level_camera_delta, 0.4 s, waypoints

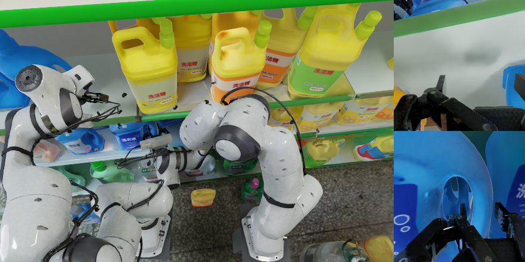R -201 1015 596, -32 19 93, 95 1 32, 42. L -381 740 549, 3 88 47, -100 0 7, 87. Camera 1138, 1 87 49, 100 -1 0

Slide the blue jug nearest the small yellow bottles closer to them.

R499501503500498500460
